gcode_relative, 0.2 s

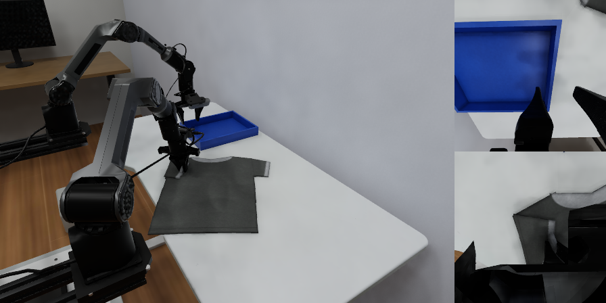R 309 113 21, 13 3 -99, 71 -71 8, 12. L 443 328 90, 0 0 -100, -100 2 0, 60. Camera -19 -734 602, 45 74 -50, 85 -52 0

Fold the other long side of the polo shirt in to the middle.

T1 G91 G1 X0.7 Y1.6 Z0.5 A-0.1 B0.0 C0.1 S0.0
T2 G91 G1 X0.0 Y0.0 Z0.0 A0.0 B0.0 C0.0 S60.4
